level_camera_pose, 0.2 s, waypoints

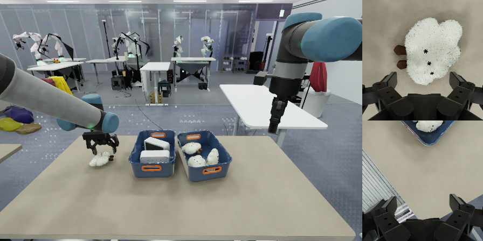R 296 251 476, 0 100 0, 52 0 85, 85. L -387 526 697, 0 100 1, -99 0 -14, 85. Camera 558, 0 44 90, 100 0 0
R574563369500600500552500585085 L403631424500600501401500486085

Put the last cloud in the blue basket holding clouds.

L403633424500600500401500487045
